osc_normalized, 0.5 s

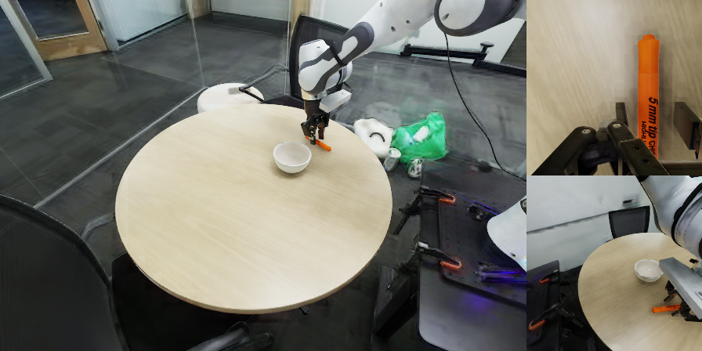R 560 -306 22, -22 11 -97, 42 91 1, 46. Camera 426 552 669, 27 -65 -71, -92 -38 -1

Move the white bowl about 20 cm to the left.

[0.157, 0.244, 0.354, 0.110, -0.252, 0.355, -0.04]
